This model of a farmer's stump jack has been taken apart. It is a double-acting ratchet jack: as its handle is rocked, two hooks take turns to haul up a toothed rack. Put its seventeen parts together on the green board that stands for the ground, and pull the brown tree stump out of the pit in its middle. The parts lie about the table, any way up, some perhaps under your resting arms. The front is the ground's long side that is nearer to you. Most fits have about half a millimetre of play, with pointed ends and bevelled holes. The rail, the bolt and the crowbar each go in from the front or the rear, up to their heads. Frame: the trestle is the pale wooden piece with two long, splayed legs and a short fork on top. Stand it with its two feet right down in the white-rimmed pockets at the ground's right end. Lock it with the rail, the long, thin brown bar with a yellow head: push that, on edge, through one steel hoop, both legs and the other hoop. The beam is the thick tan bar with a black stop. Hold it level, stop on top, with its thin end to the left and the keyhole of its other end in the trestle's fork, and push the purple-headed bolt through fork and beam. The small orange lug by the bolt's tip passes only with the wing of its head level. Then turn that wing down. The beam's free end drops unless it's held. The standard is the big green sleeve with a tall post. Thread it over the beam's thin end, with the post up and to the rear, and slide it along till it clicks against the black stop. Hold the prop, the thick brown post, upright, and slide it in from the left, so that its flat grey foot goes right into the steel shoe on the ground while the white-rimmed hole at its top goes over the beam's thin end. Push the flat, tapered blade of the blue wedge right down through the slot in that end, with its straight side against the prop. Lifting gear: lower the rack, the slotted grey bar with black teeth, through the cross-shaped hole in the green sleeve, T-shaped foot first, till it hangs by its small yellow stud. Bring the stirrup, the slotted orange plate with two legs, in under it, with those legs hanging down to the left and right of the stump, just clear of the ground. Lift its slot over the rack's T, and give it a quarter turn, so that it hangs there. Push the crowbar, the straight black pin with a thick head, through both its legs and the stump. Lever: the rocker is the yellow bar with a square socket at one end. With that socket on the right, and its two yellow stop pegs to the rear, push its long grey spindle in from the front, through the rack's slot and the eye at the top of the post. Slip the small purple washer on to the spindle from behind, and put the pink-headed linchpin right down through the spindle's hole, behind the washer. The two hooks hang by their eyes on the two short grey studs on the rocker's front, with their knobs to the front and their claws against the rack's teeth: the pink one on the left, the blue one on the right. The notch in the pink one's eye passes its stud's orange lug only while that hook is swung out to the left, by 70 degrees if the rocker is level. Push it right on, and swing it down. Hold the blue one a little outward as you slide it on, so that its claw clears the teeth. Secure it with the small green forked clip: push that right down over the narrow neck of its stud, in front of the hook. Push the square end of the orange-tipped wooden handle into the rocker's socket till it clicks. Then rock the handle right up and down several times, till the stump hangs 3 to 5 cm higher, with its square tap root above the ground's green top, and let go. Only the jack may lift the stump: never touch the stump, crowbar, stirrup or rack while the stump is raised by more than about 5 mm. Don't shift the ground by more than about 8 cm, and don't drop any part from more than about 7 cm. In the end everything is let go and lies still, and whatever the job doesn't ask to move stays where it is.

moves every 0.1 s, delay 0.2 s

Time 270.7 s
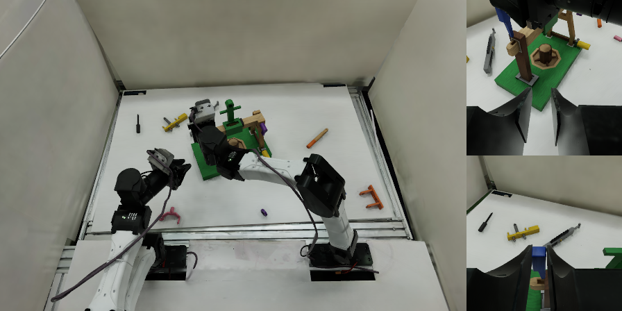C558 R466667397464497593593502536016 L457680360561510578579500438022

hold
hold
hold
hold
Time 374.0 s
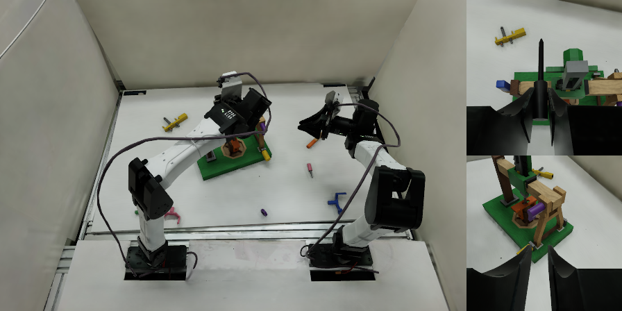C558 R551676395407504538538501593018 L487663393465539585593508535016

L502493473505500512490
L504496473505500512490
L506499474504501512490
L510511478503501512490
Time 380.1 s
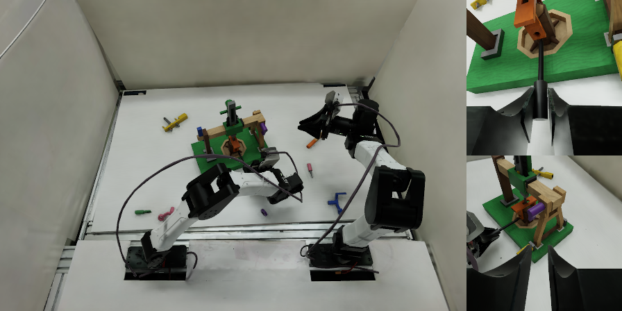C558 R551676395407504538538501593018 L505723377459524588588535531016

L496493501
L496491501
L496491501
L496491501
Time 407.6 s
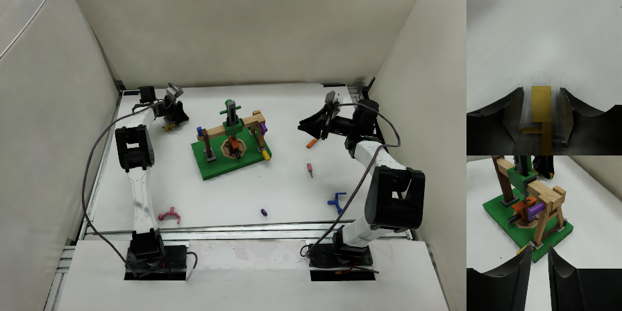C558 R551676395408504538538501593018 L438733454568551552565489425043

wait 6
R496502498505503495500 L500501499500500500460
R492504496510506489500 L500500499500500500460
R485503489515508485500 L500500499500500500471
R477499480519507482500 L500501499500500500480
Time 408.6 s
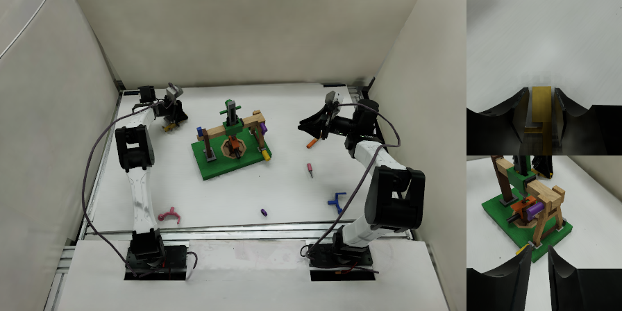C558 R551677395409506540540498592018 L439733454568551552565489425021

R474497476522507481500 L500502497498500500480
R477498477522508480500 L500503496497500500480
R479501480522509480500 L500494495497500500490
R481502482522510480500 L500485494496500500490
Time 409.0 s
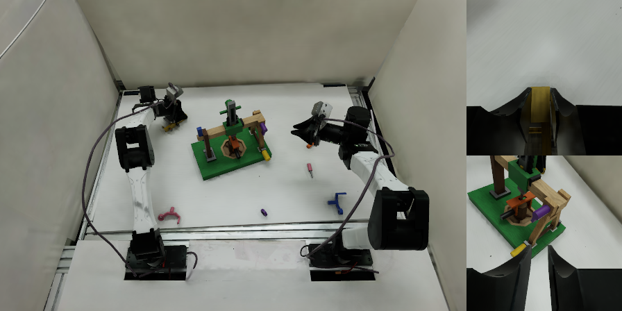C558 R542675387411512545541473587018 L439733454568551552565489425021

R484502484521510481500 L503471490497501501490
R487502485520510482500 L506458487
R493501491517510485500 L507453488
R495501493515510487500 L511444483501502502490
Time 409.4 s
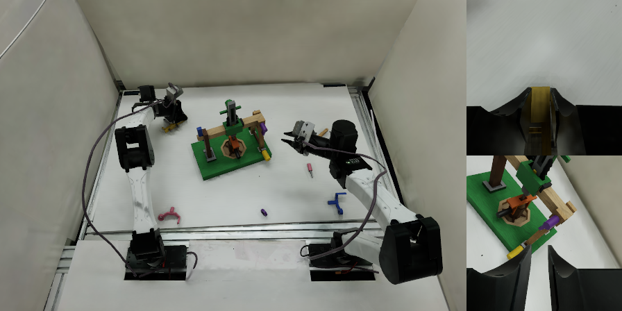C558 R533675378415516551537450578018 L439733452569554549565484426021

R495500493515509488500 L515439478502503503490
R493499491515508488500 L517441472501504503490
R496498493513507490500 L513453476501503503490
R496496493513508491500 L513457475501503503490
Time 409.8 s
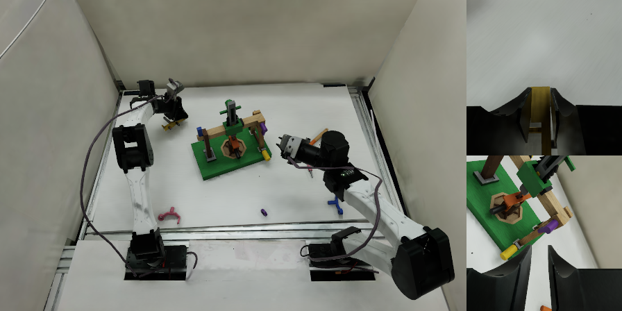C558 R528676374420518557534436569018 L443722446570555546564482425021

R495496493514508491500 L513459473500503503490
R491495489515508490500 L515458467499503503490
R495493492514507492500 L512460474501503503490
R496489494515508493500 L514456474502503503490
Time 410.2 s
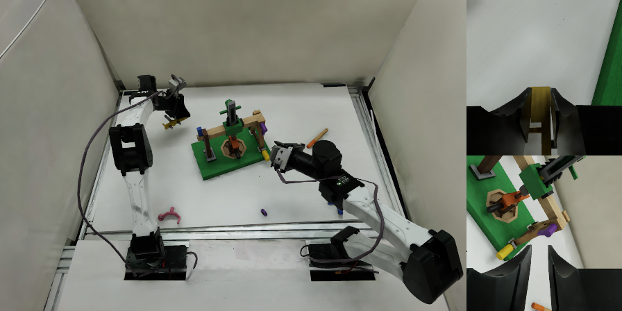C558 R524676369422519560529426561018 L447714439570557542562480424021

R496488493516508493500 L514456473502503503490
R491487489518508493500 L515457467500503503490
R494486492515506495500 L512464472500502503490
R495485493516508496500 L514462472501502503490
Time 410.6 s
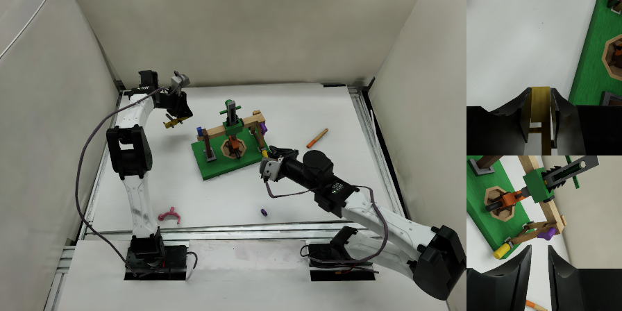C558 R519676365425519564522417552018 L452704432571558540560480423021

R495483493517508496500 L514462471501502503490
R488484487518508495500 L516461466499502503490
R491486491514506496500 L513466472
R489490491513506497500 L515464471501502502490
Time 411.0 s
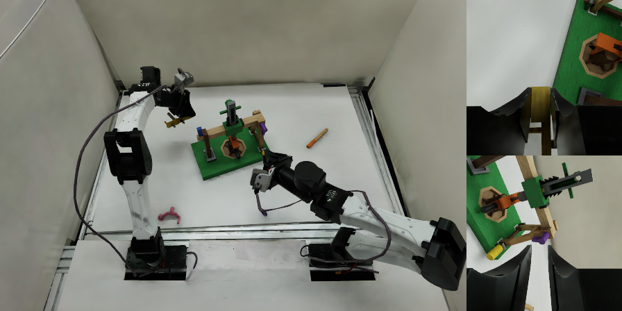C558 R515675360427516567517410540018 L457696426571560537558480421021

R486492489512504497500 L515465469500501502490
R477492480513501497500 L518464466
R482494483510500498500 L515469471
R490495498508503499500 L517468471500500501490
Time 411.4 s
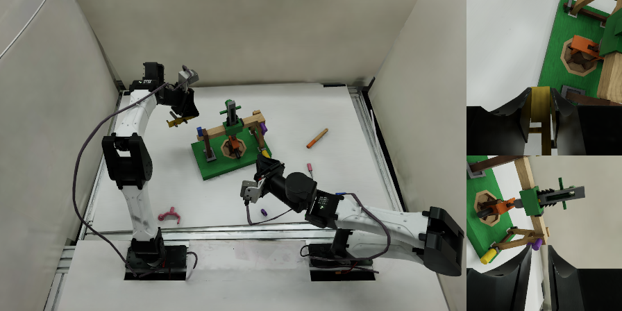C558 R508675354428514567511406531018 L462688419571561535556481419021

R497497510506506499500 L517469471499500502490
R495500514505506498500 L520469468
R496498511504505500500 L525467465499500502490
R498490507504504503500 L528463465
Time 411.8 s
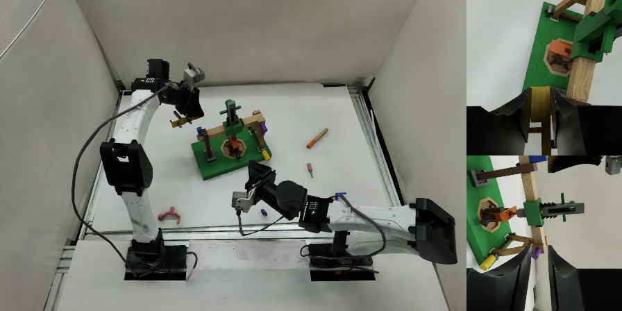C558 R504678353428516568505404527018 L469682412571563532554480418021

R501482506505503505500 L528462466502500501490
R501481505504503506500 L530467468
R501483504504503505500 L531473470502499500490
R501484504503503505500 L531476473502498500490
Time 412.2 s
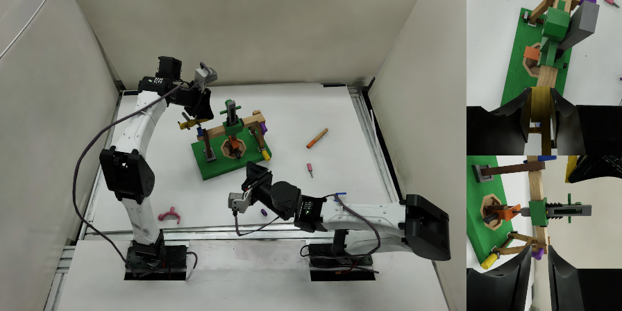C558 R503680354429517569503404526018 L479673402572563530551481416021

R501485504503502505500 L533480475503498500490
R500488503502501504500 L534483478504497499490
R500491502501501503500 L536486481504497499490
R500495501 L526488488504497499490
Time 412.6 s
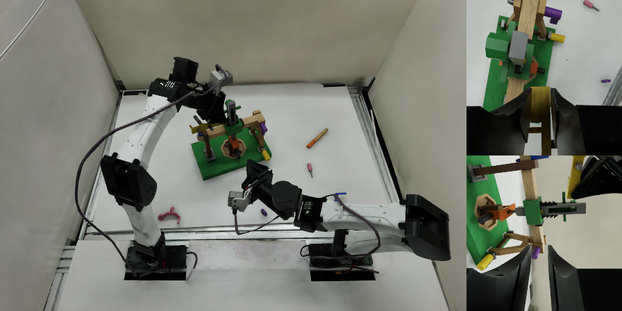C558 R503677355430513570506403524018 L491669393572564527549481415021

L527489492505497498490
L529492492505497498490
R500502499 L535495490505497497490
L530494492505498497490
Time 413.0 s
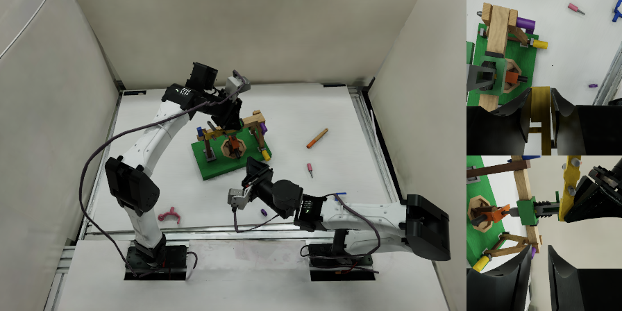C558 R503675355430511571508403523018 L501670388571565526548480415021

L531497492505498497490
L530500495505498497490
L532505496505497497490
L533509496504498498490
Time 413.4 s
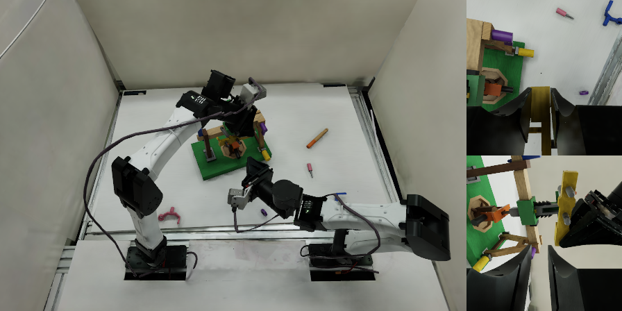C558 R503675355430511571508403523018 L512673383572565524546481413021

L532510498503498498490
L525509504503497498490
L520511507503497498490
L517510508503496498490
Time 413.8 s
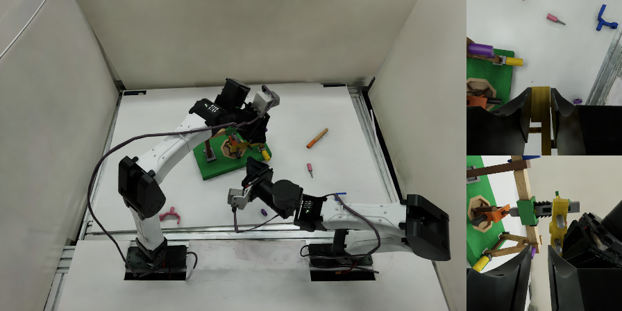C558 R503675355430511571508403523018 L522676378573565522544481412021

L515508507503497498490
L513504507503497498490
L511504506503498498490
L509504506503497499490
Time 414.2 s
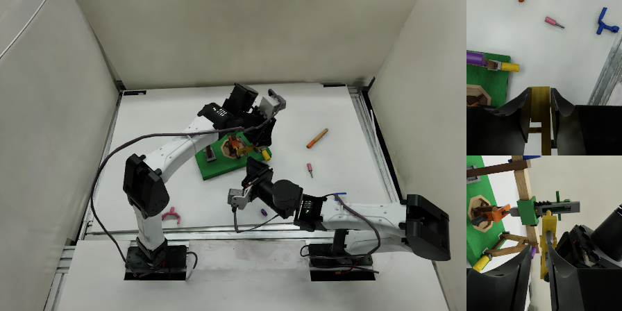C558 R504675355430511571508403523018 L525679378573565523545481413021

L509505505503498499490
L510506504
L510507503
L508506503
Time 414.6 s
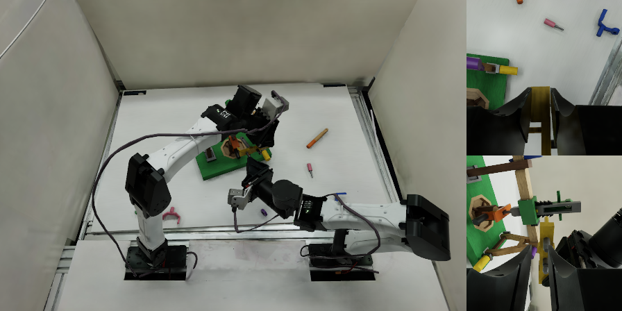C558 R504676355430512571508403524018 L527681378572565523545481412021

L506504505
L504501507502498499490
L504500507502498499490
L503499507502498499490
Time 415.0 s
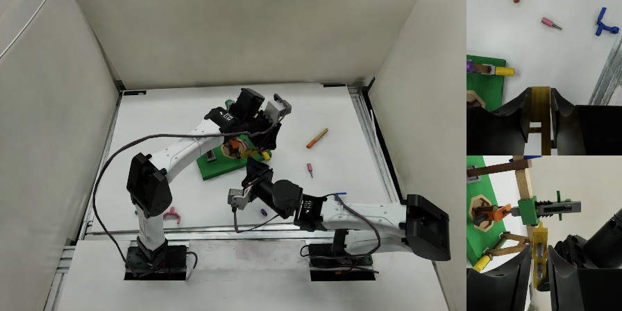C558 R504676355430512571508403524018 L528682377572565523544481412021

L503497507502498498490
L503495506503498498490
L503495505503498498490
L502496504
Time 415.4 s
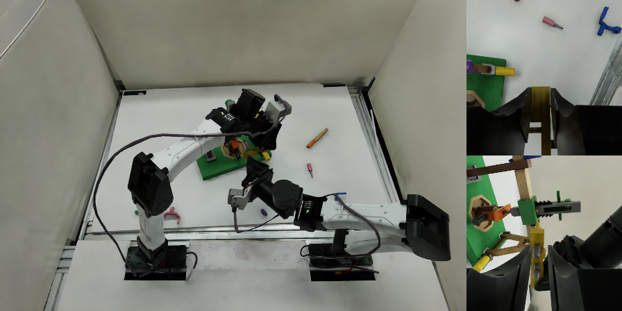C558 R504676355430512571508403524018 L529683378572565523545481413021

L500498501
L500499499
hold
L499500498
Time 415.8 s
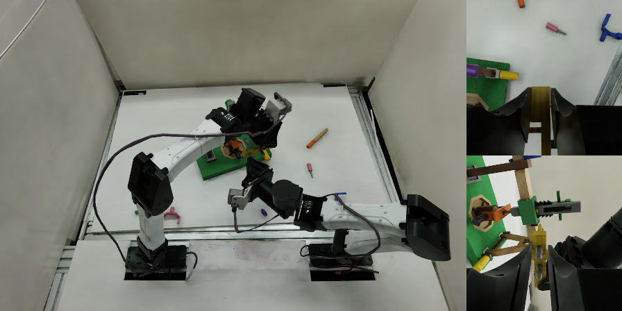C558 R504676355430512571508403524018 L529682380572564526546483413021

L499500498
L499500498
L499500498
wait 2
L499498499
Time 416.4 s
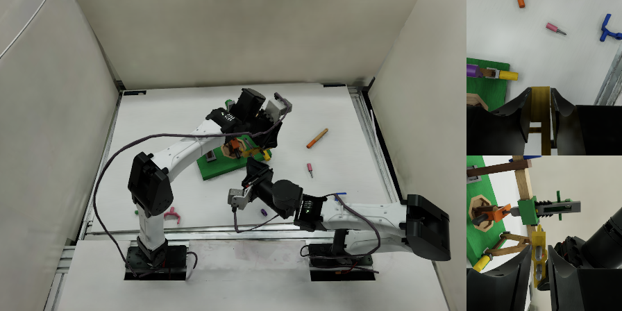C558 R504676355430512571508403524018 L529683379572564526546483413021

L499497500
L499498500
R499498500501499501511 L499497500
R498497499501498502511 L499497499
R497499502501498502509 L499498500
